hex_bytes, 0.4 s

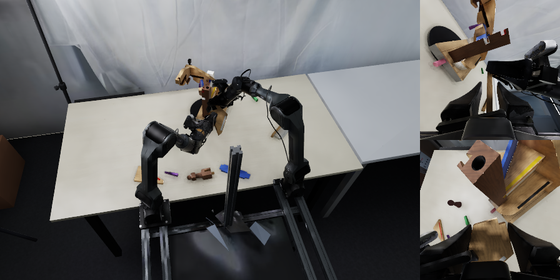R 25 974 980, -48 85 21, 78 30 55, 72. L 14 979 923, 43 16 89, 37 -93 0, 28. Camera 1146, 0 78 63, 100 0 0

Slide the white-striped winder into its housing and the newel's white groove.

80080080080080080063A8007FD8018087FF804C08
